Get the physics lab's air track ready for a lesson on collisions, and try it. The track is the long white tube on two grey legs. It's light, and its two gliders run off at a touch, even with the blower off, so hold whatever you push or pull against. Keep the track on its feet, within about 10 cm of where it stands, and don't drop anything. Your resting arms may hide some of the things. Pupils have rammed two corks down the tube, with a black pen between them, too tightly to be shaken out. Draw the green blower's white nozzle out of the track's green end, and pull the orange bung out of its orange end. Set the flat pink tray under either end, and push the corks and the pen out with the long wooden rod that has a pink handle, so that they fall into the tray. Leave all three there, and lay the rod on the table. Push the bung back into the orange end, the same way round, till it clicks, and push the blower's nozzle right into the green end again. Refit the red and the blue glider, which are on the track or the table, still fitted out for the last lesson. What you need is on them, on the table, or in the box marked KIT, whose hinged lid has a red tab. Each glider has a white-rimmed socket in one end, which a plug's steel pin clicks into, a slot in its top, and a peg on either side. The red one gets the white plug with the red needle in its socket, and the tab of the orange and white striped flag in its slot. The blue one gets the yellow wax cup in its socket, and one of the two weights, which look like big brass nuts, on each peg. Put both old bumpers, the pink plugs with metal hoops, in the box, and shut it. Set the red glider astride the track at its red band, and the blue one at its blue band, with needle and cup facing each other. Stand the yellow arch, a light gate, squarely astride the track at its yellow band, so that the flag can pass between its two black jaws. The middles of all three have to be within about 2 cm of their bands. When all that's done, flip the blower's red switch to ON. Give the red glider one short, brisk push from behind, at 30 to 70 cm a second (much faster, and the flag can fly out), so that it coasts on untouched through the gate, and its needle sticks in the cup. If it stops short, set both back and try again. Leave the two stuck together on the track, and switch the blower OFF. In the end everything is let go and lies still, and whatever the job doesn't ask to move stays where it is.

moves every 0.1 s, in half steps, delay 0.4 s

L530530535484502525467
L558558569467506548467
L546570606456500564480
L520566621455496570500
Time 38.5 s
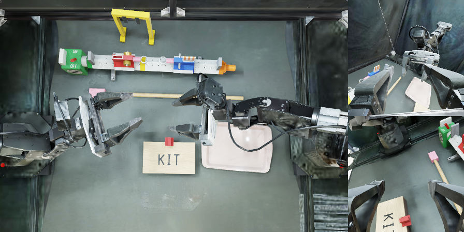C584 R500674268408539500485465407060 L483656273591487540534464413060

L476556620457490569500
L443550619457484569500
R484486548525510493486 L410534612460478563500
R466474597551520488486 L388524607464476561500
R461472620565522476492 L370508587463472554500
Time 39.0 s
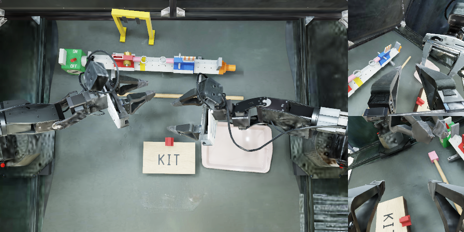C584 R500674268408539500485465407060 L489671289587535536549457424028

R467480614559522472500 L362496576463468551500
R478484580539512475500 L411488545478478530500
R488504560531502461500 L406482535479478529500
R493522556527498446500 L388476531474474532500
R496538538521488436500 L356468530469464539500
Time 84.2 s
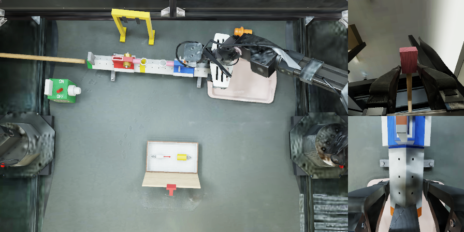C584 R531713308476597500493498400042 L320711323503600505507494600030

L521498501
L521498501
L517498502
L511498501
L507498502
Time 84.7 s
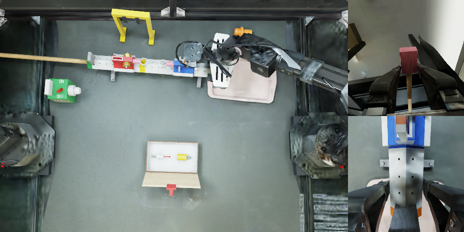C584 R531713308476597500493498400042 L323711323503600506507494600030

L506498501
L506498501
L506498501
L506498501
L506500501
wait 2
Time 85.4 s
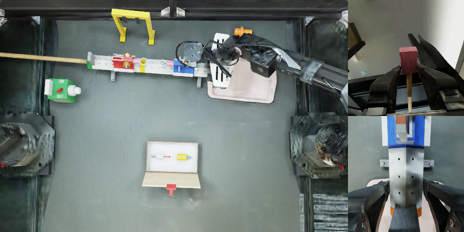C584 R531713308476597500493498400042 L325711323503600506507494600030

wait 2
L526500498
L555500496
L574498498501500502490
L579500497
L576502494
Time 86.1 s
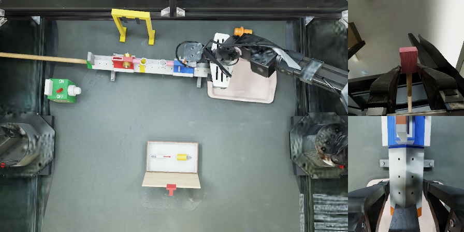C584 R531713308476597500493498400042 L326711323503600506507494600030

L576502494
L576504494
L578504493
L576504494
L578504493
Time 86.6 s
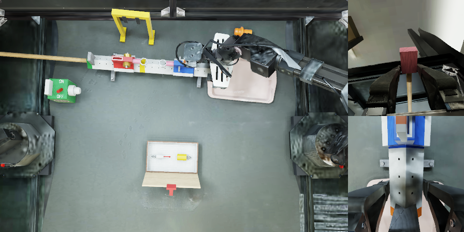C584 R531713308476597500493498400042 L342710322502600506507494600030

L581506493
L585506493
L584506494
L584508491
L582508492
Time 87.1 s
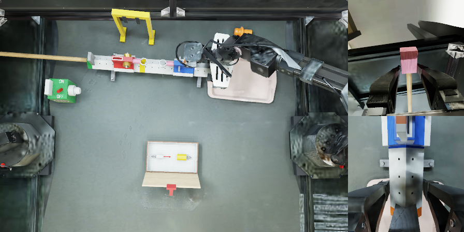C584 R531713308476597500493498400042 L358710321501600507506493600030

L584508491
L582506492
L585506493
L585506493
L590508492
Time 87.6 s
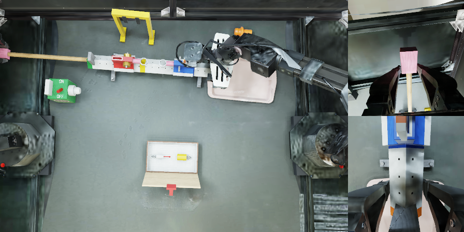C584 R531713308476597500493498400042 L376710319501600507506493600030

L588508490
L584508491
L578508493
L572508495
L566506497
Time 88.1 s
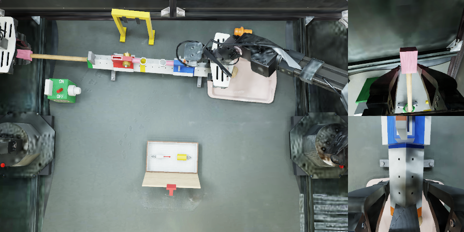C584 R531713308476597500493498400042 L393710318502600507506493600030

L566506500
L563506500
L563506500
L563504500
L562504498
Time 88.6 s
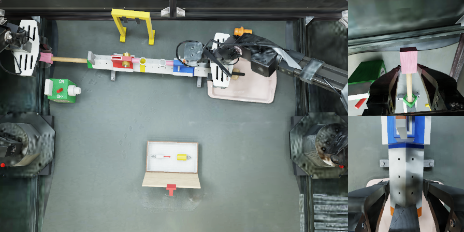C584 R531713308476597500493498400042 L409710316502600506506493600030

L563504500
L563506500
L566504500
L564504498
L543504500
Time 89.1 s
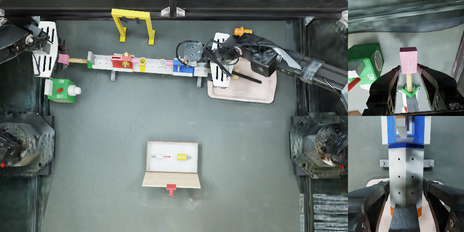C584 R531713308476597500493498400042 L421710316502600506506494600030

L522504503
L508504507
L505504506
L504504505
L504504505
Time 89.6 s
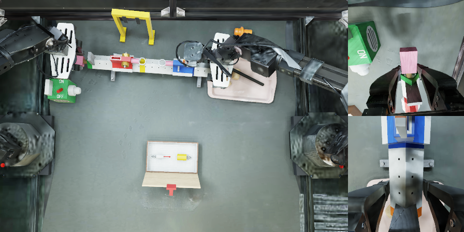C584 R531713308476597500493498400042 L432710315502600506507494600030

L502504503
hold
hold
hold
hold
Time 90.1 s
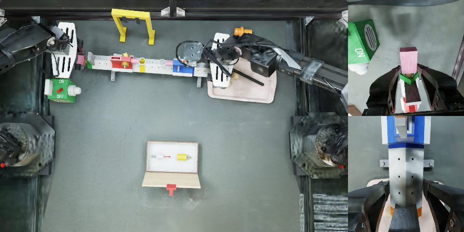C584 R531713308476597500493498400042 L432710315502600506507494600030

hold
L472500504
L445500504
L415500505
L400500504
L386502502
L376502502
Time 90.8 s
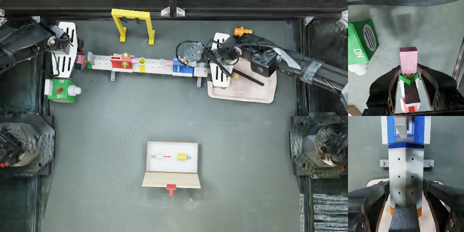C584 R531713308476597500493498400042 L431711315502600505508495600030

L371502503
L371502503
L373504499
L373504499
L373502499
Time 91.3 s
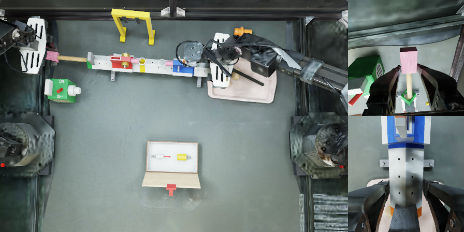C584 R531713308476597500493498400042 L409710318502600506508494599030

L373504499
L374502504
L375502505
L375502505
L375500505
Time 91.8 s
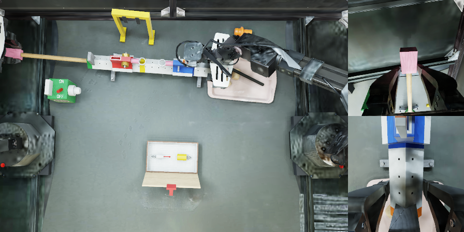C584 R531713308476597500493498400042 L381710320502600506508494599030

L375500505
L374500506
L374500506
L372498508
L374498506
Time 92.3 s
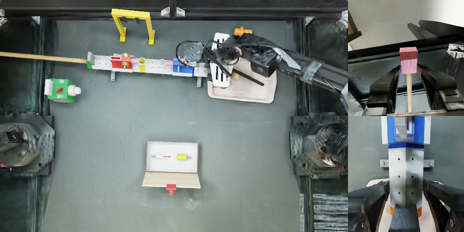C584 R531713308476597500493498400042 L354711321502600506508494600030

L374498506
L416498502
L460496498
L490494500
L496494501
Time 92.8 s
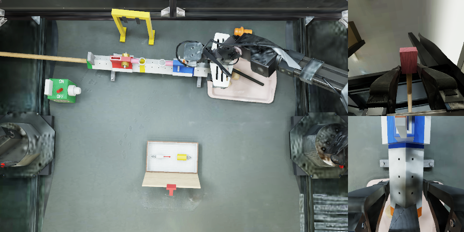C584 R531713308476597500493498400042 L326711324502600505508495600030

L498494501
L498496501
L498496501
L498496501
L498496501
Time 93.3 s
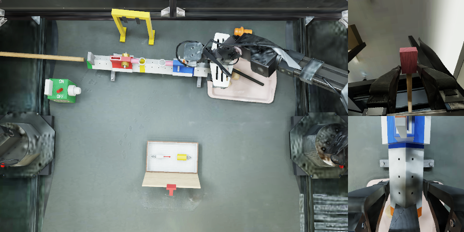C584 R531713308476597500493498400042 L319711324502600505506495600030

L498496501
L498496501
L500496500
hold
R500500500500500500518 L499460486498502501490
R500500500500500500518 L498422474498506501490
R500500500500500500515 L525396453500512500490
L545386437501514502490
L576396431500516500490
L595410430498514497490
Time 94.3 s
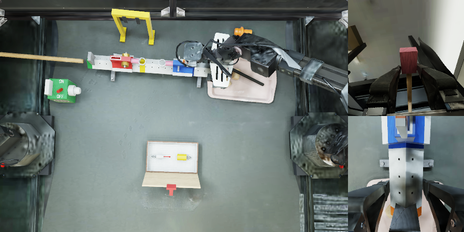C584 R531713308476597500493498400050 L319708323502600505508494599030

R504464502 L612430436496514498490
R501428502 L629444444495514496490
R505402509 L641464450495512496490
R509396515 L643478453495508496490
R534414544501502494481 L643494453495504496490
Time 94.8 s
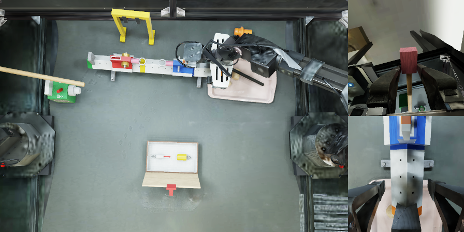C584 R530712308476597500493498400059 L331683310501600507519493598030

R556430573503504490481 L645504449495504496490
R583472598503506488489 L643512446492504496490
R594506606502504486500 L640518443492504496490
R600536607499504486500 L634522432492502499490
R601556602498504484500 L631524424492504499490
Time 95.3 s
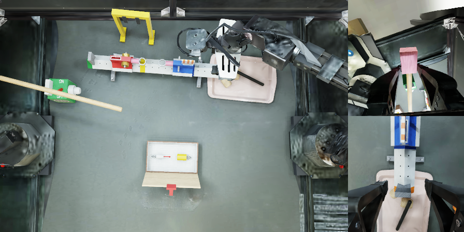C584 R533693311477597499495498400046 L362673300501600508525492596030

R597576590496504485500 L623532421490504500490
R592592580495502486500 L617538420491502502490
R572604561495502491500 L617554425491500505490
R555608541495502494500 L615566429492500506490
R531578517496502495500 L609590451492494506490
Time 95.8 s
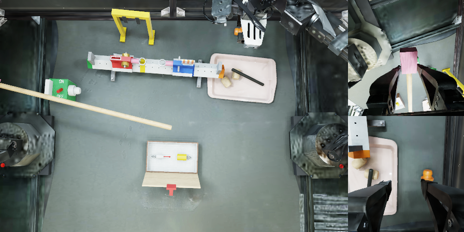C584 R552695332486599501494500400040 L393674287504599509524490597030

R518546501495502496500 L604608468492492509490
R512524496 L594624494495486509490
R511520491495502496500 L586632507496484511490
R511518491495502496500 L569630520496482511490
R512518493495502496500 L557624525495482509490
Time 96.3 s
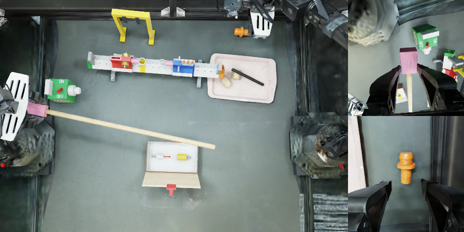C584 R563711344490600501494500400040 L420685272507600506520492598030

R511514494 L533608517496488508490
R506508498 L512596509496494508490
R504504499 L496580501496498508490
L486572498496498508490
L483550498498498507490
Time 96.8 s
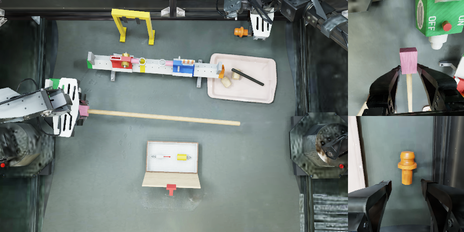C584 R564713343491600499494499400040 L439708276505600506508494600030

L482532496496496508490
L481522495496496508490
L480520493497496510490
L481518495497496510490
L480518493496498508490
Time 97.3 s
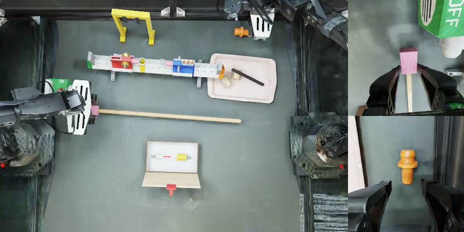C584 R564714343492600499493498400040 L442720278506600506507494600030

L485514494498500507514
L490508497498498504514
L497504500498500501513
L496502498
L496502498
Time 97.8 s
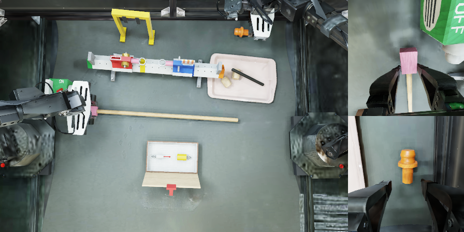C584 R565714343492600499493498400040 L440722277503600505506495600030

hold
hold
hold
hold
hold
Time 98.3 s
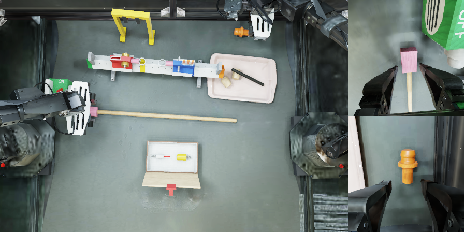C584 R565714343492600499493498400040 L439722277502600504506496600043

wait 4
R501518502 L497458502500502500483
R501540502 L496418505500504500483
R500550500 L483384523501536502490
R500550497 L465372537500570503500
R502532499 L449382549500590503500
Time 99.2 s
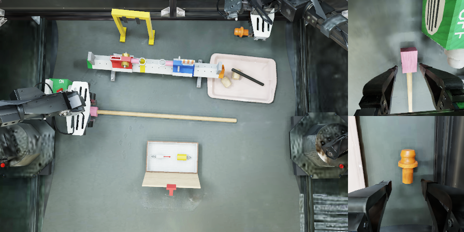C584 R565714343492600499493498400040 L439722277501600504506496600040

R502516499 L439398552500598503500
R499504498 L435418550498602501500
L434430548498602501500
R500502497500498500460 L433452544497600500500
R500502497500498500460 L432468540499600498500
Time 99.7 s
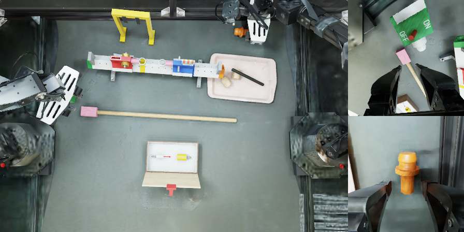C584 R565722343492600499492498400040 L431700282500600502552498585027

R500502500500500500475 L444506533500582497500
R499500498500500500483 L457538526500562497500
R500500500500500500483 L478536514502534499500
R500500500500500500483 L493518508502512499500
L502504506
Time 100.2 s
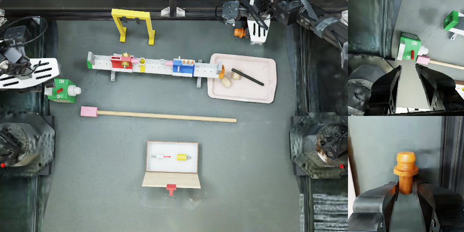C584 R565722343492600499493498400018 L415690291500600499598500518027

L502502506
L501500504
L502498503
L502498503
hold
